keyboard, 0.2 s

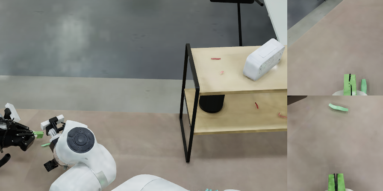R -273 1018 706, -34 85 41, 76 -1 65, 4. L -367 1029 822, 72 51 47, 55 0 -84, 0. Camera 1075, 0 71 70, 100 0 0

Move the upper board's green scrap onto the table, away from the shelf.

R> a8 f9 w8 x4 L> a7 f8 s1
